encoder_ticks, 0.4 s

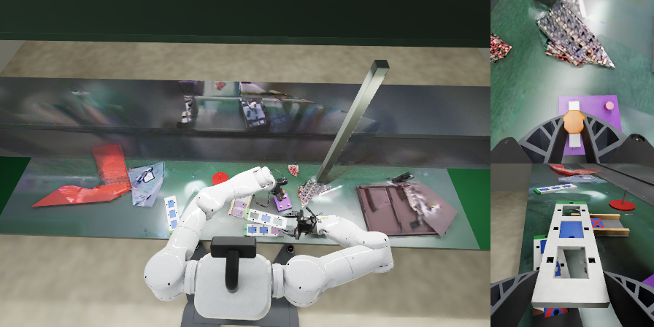R joints -20 -20 -40 -83 57 -41 35, 316 -218 89, 21 87 -44, 97 -23 1, 62. L joints 14 -103 27 -38 -81 30 -23, 484 -217 95, 12 -50 -86, -95 -30 4, 18. Camera -96 -41 1377, 51 2 -86, 3 -100 -1
1818,1822,1592,1101,2693,1585,2443,62,2208,875,2358,1614,1122,2393,1791,18

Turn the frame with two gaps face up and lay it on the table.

1818,1822,1592,1101,2693,1585,2443,48,2225,861,2367,1645,1129,2384,1777,3
